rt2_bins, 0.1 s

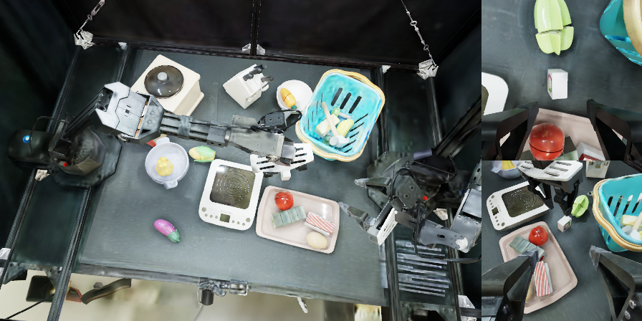R -92 -258 192, 49 71 -50, 82 -57 -1, 60. L -8 -120 87, 18 -23 -96, 20 -94 26, 50. Camera -299 -10 877, 36 2 -93, 9 -100 2

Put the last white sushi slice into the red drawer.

0 128 128 128 128 128 128 0 128 128 127 128 128 128 47
